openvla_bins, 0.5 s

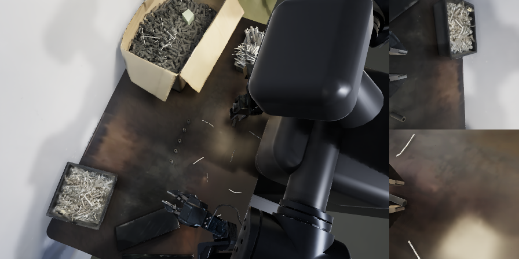R 159 -52 952, -25 32 91, 97 7 24, 27. L -79 222 801, -78 -25 57, 45 -86 23, 26. Camera 953, 0 -25 -97

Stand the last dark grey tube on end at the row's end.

130 134 131 73 162 159 65 128 128 128 128 128 128 64
